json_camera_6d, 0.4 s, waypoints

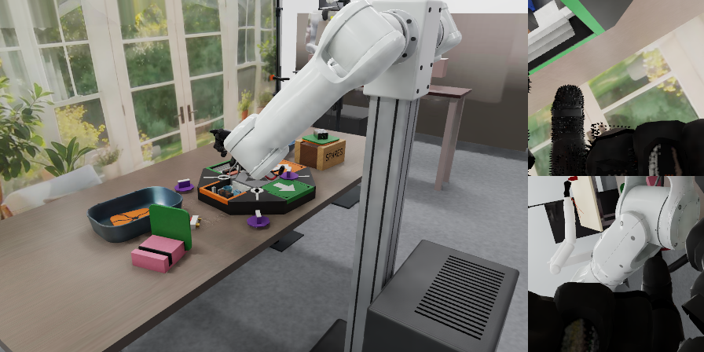R 106 -205 1234, -62 78 9, 8 -5 100, 22, tips -6 -139 193, 4 -155 186, 0 -131 118, 8 -123 102, 20 -127 101. L -123 -61 1348, -12 69 71, -73 -55 41, 27, tips -30 142 190, -14 168 184, -19 132 96, -3 134 89, 8 132 78. Camera 550, 0 -92 -38
{"right": {"position": [0.106, -0.205, 1.234], "rotation": [-0.784, -0.620, 0.028, 0.080, -0.055, 0.995], "gripper": 0.022, "thumb": [-0.006, -0.139, 0.193], "index": [0.004, -0.155, 0.186], "middle": [0.000, -0.131, 0.118], "ring": [0.008, -0.123, 0.102], "little": [0.020, -0.127, 0.101]}, "left": {"position": [-0.123, -0.061, 1.348], "rotation": [-0.674, 0.470, -0.570, -0.728, -0.550, 0.409], "gripper": 0.027, "thumb": [-0.030, 0.142, 0.190], "index": [-0.014, 0.168, 0.184], "middle": [-0.019, 0.132, 0.096], "ring": [-0.003, 0.134, 0.089], "little": [0.008, 0.132, 0.078]}}

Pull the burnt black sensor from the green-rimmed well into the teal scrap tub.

{"right": {"position": [0.106, -0.205, 1.234], "rotation": [-0.784, -0.620, 0.029, 0.081, -0.055, 0.995], "gripper": 0.025, "thumb": [-0.006, -0.139, 0.193], "index": [0.004, -0.155, 0.186], "middle": [0.000, -0.131, 0.118], "ring": [0.008, -0.123, 0.102], "little": [0.020, -0.127, 0.101]}, "left": {"position": [-0.109, -0.060, 1.367], "rotation": [-0.674, 0.469, -0.571, -0.729, -0.548, 0.410], "gripper": 0.030, "thumb": [-0.030, 0.142, 0.190], "index": [-0.014, 0.167, 0.184], "middle": [-0.019, 0.132, 0.096], "ring": [-0.003, 0.134, 0.089], "little": [0.008, 0.132, 0.078]}}
